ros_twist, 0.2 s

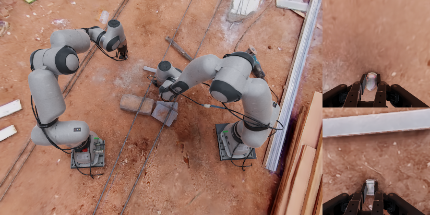R 356 -18 5, 4 4 -100, -40 -91 -5, 20. L 620 242 22, 0 0 -100, 97 -24 0, 26. Camera -167 15 1263, 29 -2 -96, -5 -100 0

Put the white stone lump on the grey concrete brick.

right_twist: {linear: {x: -0.017, y: -0.009, z: 0.077}, angular: {x: 0.00, y: 0.00, z: 0.00}}
right_gripper: {position: 0.000}
left_twist: {linear: {x: -0.037, y: -0.004, z: 0.074}, angular: {x: 0.00, y: 0.00, z: 0.00}}
left_gripper: {position: 0.000}
